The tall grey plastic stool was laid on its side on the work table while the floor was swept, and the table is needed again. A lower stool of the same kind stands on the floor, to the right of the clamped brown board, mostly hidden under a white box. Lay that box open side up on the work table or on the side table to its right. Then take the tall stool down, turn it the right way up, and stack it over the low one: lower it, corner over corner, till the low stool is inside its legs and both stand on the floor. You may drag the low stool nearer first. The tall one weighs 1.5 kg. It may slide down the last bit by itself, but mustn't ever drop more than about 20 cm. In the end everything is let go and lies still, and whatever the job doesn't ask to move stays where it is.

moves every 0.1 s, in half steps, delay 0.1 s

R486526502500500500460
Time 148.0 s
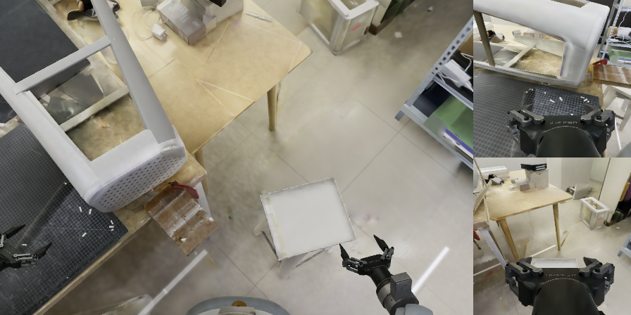C568 R587793308475557578596505526097e579750164 L357788312545558568586493449102e384743191

R473554506498500500460
R467562505498500502460e512492498
R465560507500498500477e520490499
R462568500496498499488
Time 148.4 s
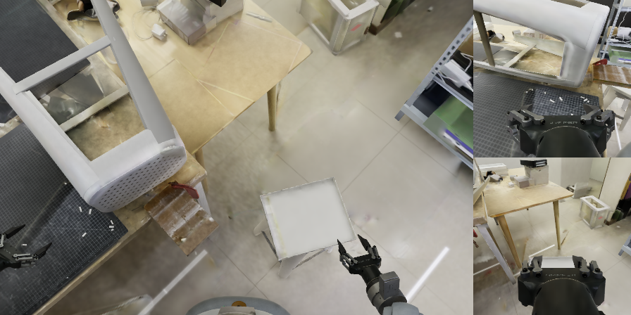C568 R581805309476558578596505527052e579750164 L357788312545558568586493449102e384743191

R464566500
R465562507e511508510
R467566507e516508513
R465564505498498500500
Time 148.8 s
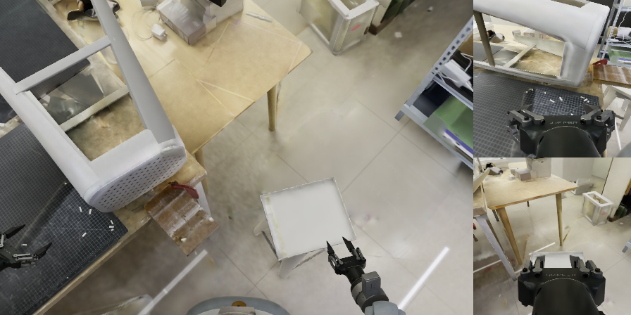C568 R574817310476559577596505526050e580752166 L357788312545558568586493449102e384743191

R465564505
R465564507498498500500
R467564505
R467562507
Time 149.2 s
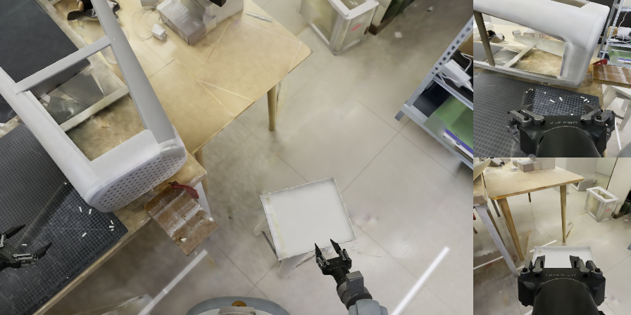C568 R568830311476560576596504527050e580756169 L357788312545558568586493449102e384743191

R465564507498500502500e507520521
R467562505e513520522
R467562505
R465566505498498498500
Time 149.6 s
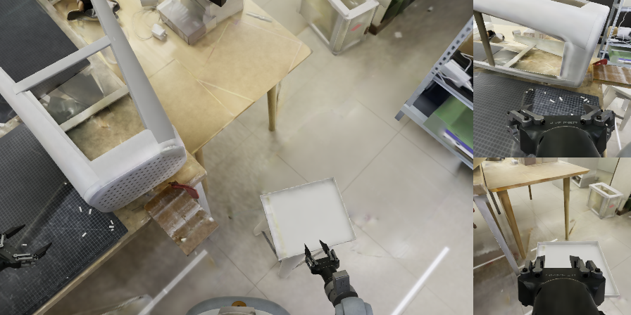C568 R561842313476561576596504528050e579760173 L357788312545558568586493449102e384743191

R465564505
R465564507498500500500
R467566507e505526531
R467562507e511522532
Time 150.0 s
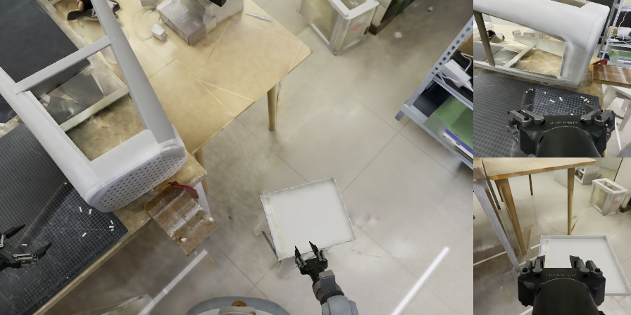C568 R555855314476561575596504527050e577766178 L357788312545558568586493449102e384743191

R467564505496498499500
R465566505
R467562507
R467566505e500524536
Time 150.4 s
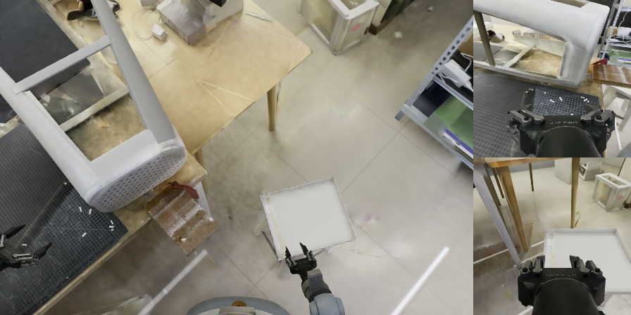C568 R548868315476562574596504527050e577770185 L357788312545558568586493449102e384743191

R467566505498500500500e506524539
R469560503
R479538503
R483530503498498500500
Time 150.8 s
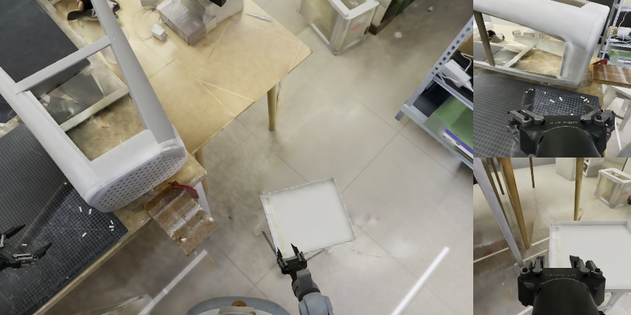C568 R544878316476563573596504528050e577774191 L357788312545558568586493449102e384743191

R483530503e510512526
R483528505e514510526
R486526502
R490520502
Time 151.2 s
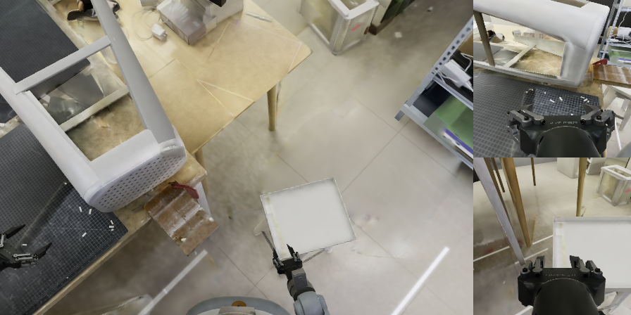C568 R541882316475564573596504528050e577776194 L357788312545558568586493449102e384743191

R491516503
R491512503e514504514
R493510503e518502515
R494510501
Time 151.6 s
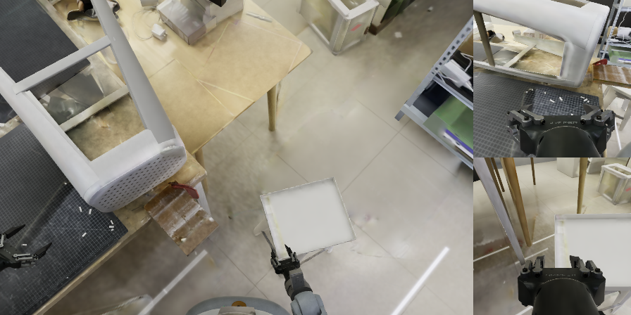C568 R540885316475564573596504528050e577777196 L357788312545558568586493449102e384743191

R494510501
R494508501498500498500
R495504503e509502509
R495500503e511500508
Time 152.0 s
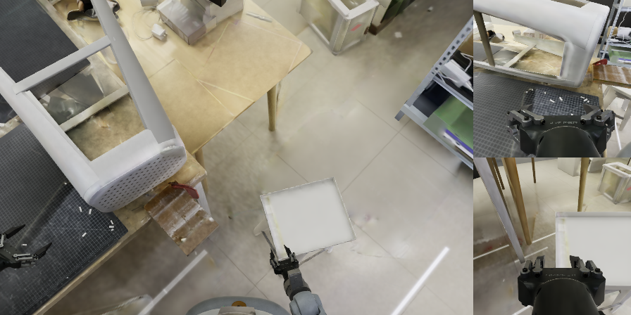C568 R539887316476565573596504528050e578778198 L357788312545558568586493449102e384743191

hold
hold
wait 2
R497520518
R494544536
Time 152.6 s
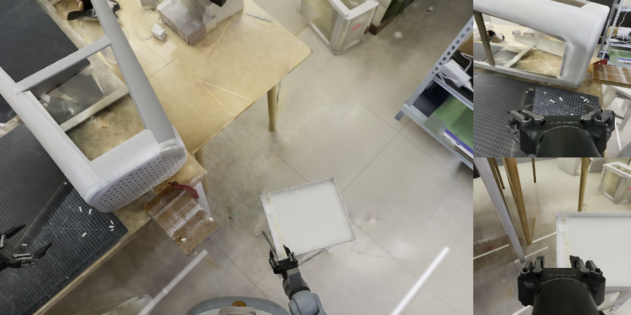C568 R539888318476564573596503528050e578779201 L357788312545558568586493449102e384743191

R492554537502500502500
R494556527
R498558510e494516552
R497552504e499512548
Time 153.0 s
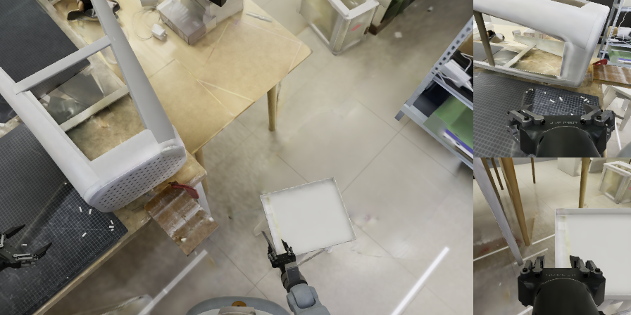C568 R538899324475563574596504528050e575783211 L357788312545558568586493449102e384743191

R498552498
R501552496
R497532495498498500460
R499516494498498500460
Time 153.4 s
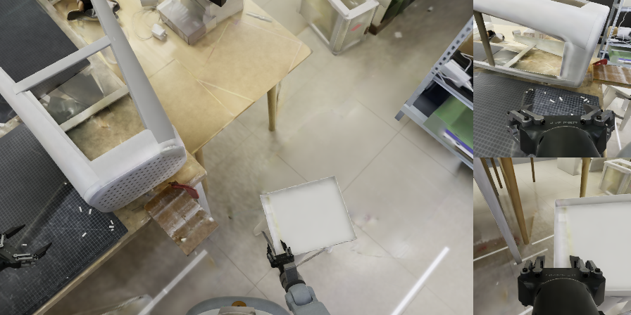C568 R537906324475563573596504529030e573785217 L357788312545558568586493449102e384743191

R499506494498500500461
R504504499498502498480
R504504499498500498494
R505506497498500500494
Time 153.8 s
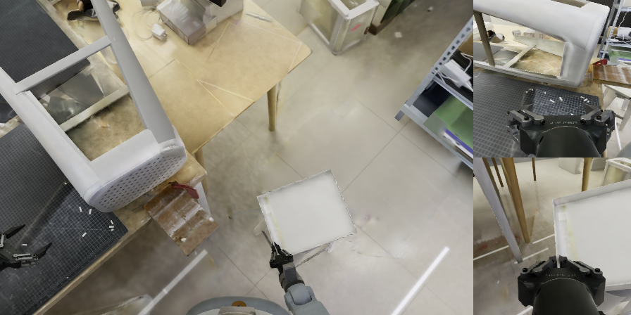C568 R537906324475563573596504529006e573785218 L357788312545558568586493449102e384743191

R505506497498500500494
R505486497
R505466495
R505438495
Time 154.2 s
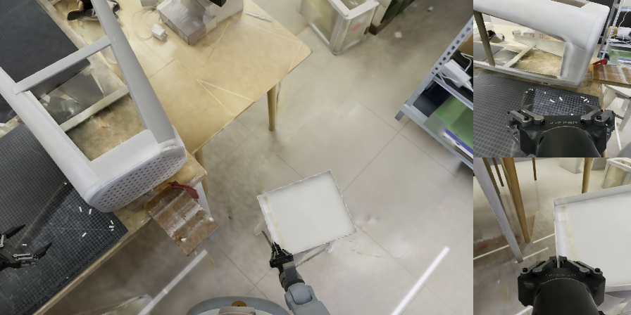C568 R538902324475564573596504529002e576783214 L357788312545558568586493449102e384743191

R501422494e548476453
R498442502e535484473
R493472507
R494496499
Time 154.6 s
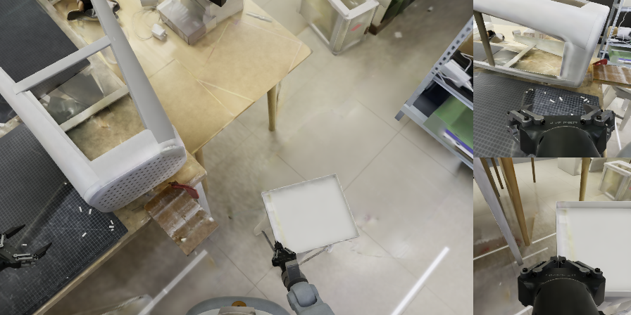C568 R538893324475564573596504529002e581781210 L357788312545558568586493449102e384743191

R497500495
hold
hold
hold
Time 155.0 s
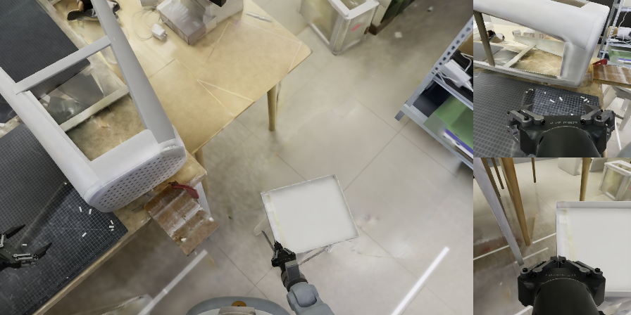C568 R538893324475564573596504529002e581781209 L357788312545558568586493449102e384743191

hold
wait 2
R495472507500498500498 L501496506509500507484
R490442513500494500498 L500492512516500513484
R489424521502492500498 L504492513520500515488e520502477
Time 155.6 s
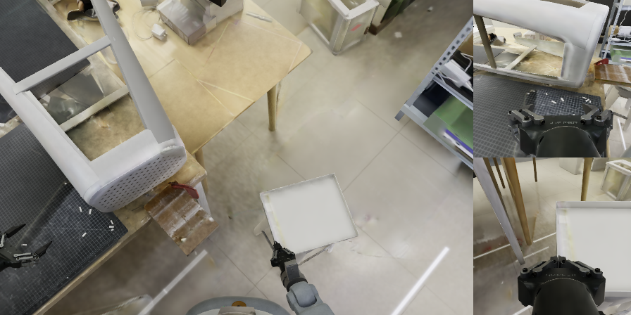C568 R536887325473565571595504532002e583780208 L357787314541555572586502449088e387744189

R491422521504492501498 L504488515520500517500e518500476
R489424519502494500498 L506492511518500515500
R489426517502494500498 L506492513518500515500
R489422519502492502498 L504492515520500515500
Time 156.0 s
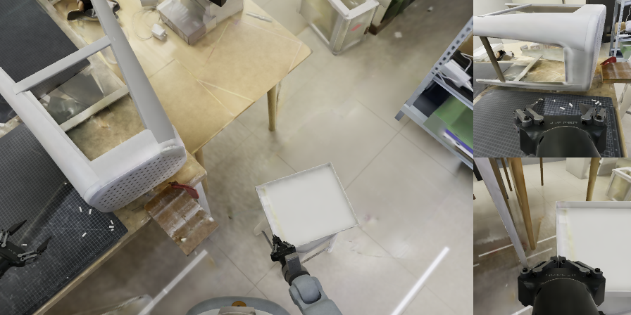C568 R534874327470564571593504536002e588777206 L357785316535550579585517451086e391746186

R491424519502492500498 L506490515520500515500
R491424521502492500498 L504490513520500515500
R486426522502492500498 L506490513520500515500
R488426524502492500498e512496504 L504490515520500515500
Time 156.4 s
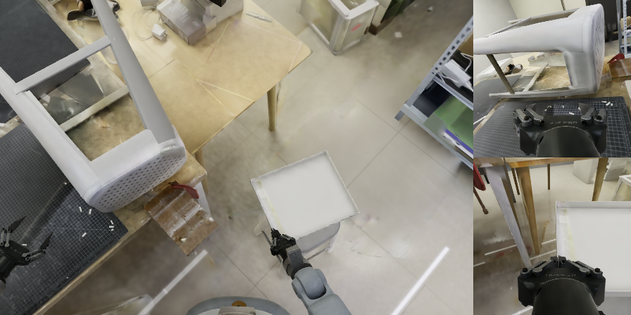C568 R532860330466564568591504541002e593775206 L358783319530542586582534455086e397751184

R486426528502492500498e511498510 L506490515520500515500
R484426536502492500498 L504490515520500517500
R482428540502490500498 L504492515520500515500
R481430544504490501498 L504490515520500515500
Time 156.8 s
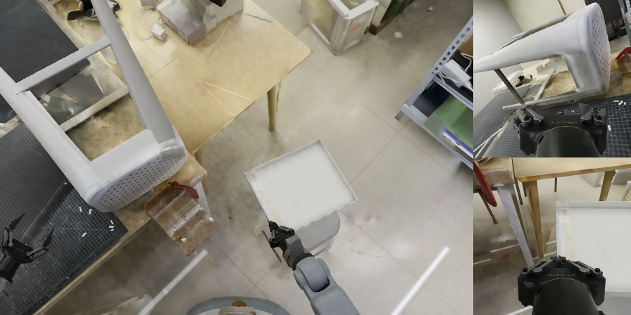C568 R528847335462565566588504547002e596775209 L359781321526533591577550460086e402756185

R480436548504488501498 L504492513518498515500
R476440549502488500498 L504490513520498515500
R476442551502488500498 L506488515520500515500
R472446552502488500498e517502571 L502492514520500515500
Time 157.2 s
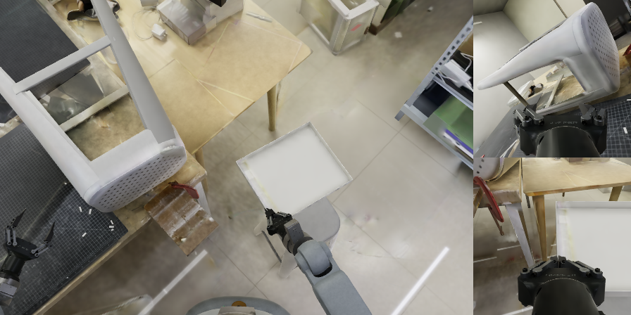C568 R523835345455564562583505556002e598776221 L359779324521521595570565470086e408762187

R473450557502488500498e520498580 L500492512520500515500
R475452557502486498498 L500494512518500513500
R473458559502486498498 L500492514518498513500
R468462560502488500498 L502492514520498515500
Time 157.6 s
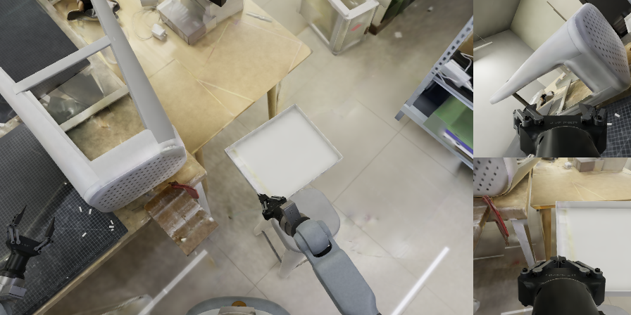C568 R517826355449564558577504563002e601775237 L360777327519510598561576480086e410765189

R466464560500490500498 L502494512520500515500
R462472561500490500498e519474602 L502492512516496513500
R486486540503494496498 L503500505511502508500
R480490539500494498498 L512506504513506510500e298270471
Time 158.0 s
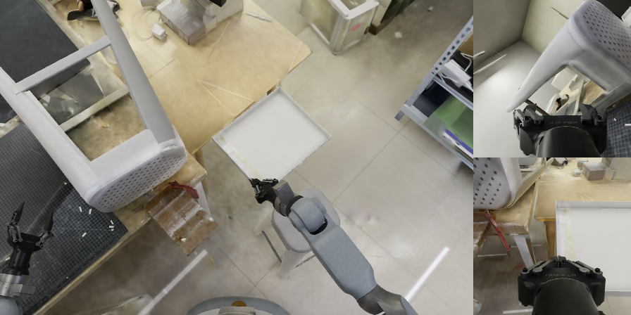C568 R512822364446564555574504567002e601773251 L359773329516500599556582491086e403757188

R467488545500492500498 L511514506514506514500e340324516
R458484562502492500498 L514518504517504519500e401404535
R456494560502494500498 L512512504519502519500e452470537
R457496554500494500498e477482569 L503506507516500515500
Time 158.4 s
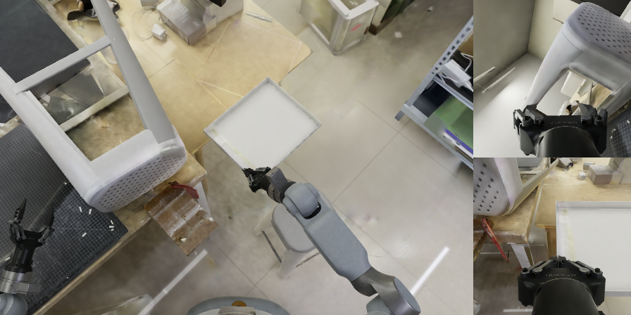C568 R504821373443564552570504571002e598771262 L361773331519489598546589501086e383738188

R457500556500494500498e479478572 L498498512518500515500
R458504562 L496492514520500515500e493524531
R457506554500496500498 L496494512518498513500e485510532
R456506552500494500498 L498496512518498515500
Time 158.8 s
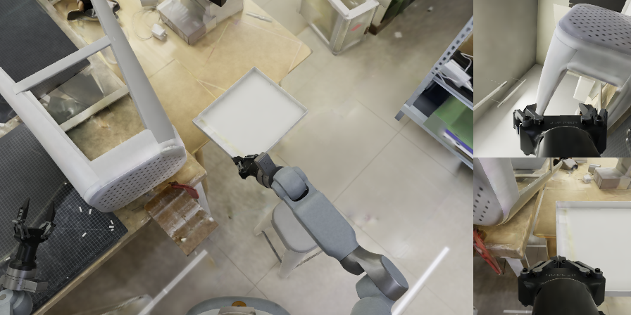C568 R493822385441564549567504575002e590768276 L362771334521477595534593515086e382743195

R457506558 L500496512518498517500
R459506554502496500498e464472561 L496494512518498515500e484508538
R456506552500494500498e464466563 L499492518518500513500e474500551
R461508559 L508492528518504515500
